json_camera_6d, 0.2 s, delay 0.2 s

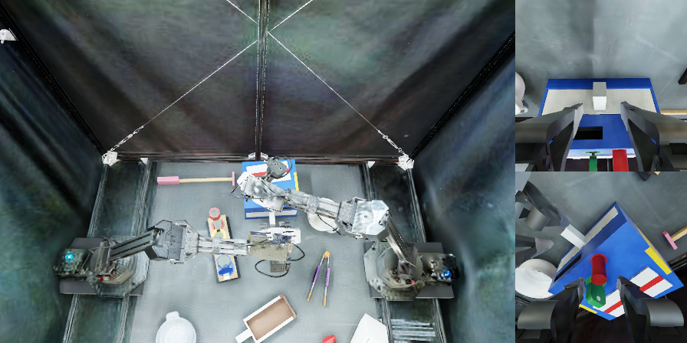R 19 84 1136, 19 18 96, -75 -61 26, 37. L 53 184 1181, -7 -15 99, -100 5 -6, 42. Camera 1228, 2 -44 -90
{"right": {"position": [0.019, 0.084, 1.136], "rotation": [-0.635, 0.772, -0.024, -0.749, -0.608, 0.263], "gripper": 0.037}, "left": {"position": [0.053, 0.184, 1.181], "rotation": [0.043, 0.987, 0.153, -0.997, 0.053, -0.063], "gripper": 0.042}}

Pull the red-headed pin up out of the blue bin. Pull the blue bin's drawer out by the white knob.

{"right": {"position": [0.021, 0.096, 1.158], "rotation": [-0.637, 0.770, -0.019, -0.744, -0.609, 0.275], "gripper": 0.036}, "left": {"position": [0.051, 0.180, 1.205], "rotation": [0.047, 0.987, 0.151, -0.996, 0.057, -0.063], "gripper": 0.042}}
